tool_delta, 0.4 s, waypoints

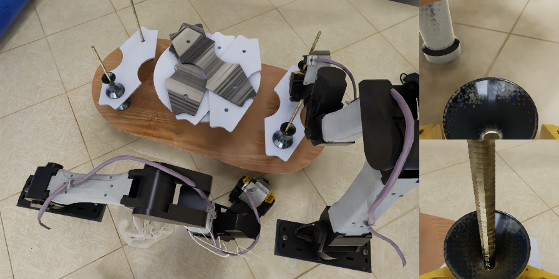R 245 657 488, -1 41 91, 100 1 0, 19. L 139 840 227, 62 33 71, 75 1 -66, 56. Camera 875, -1 91 41, 100 1 0

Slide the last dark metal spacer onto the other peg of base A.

R491499501500497499495 L500500500500500500501
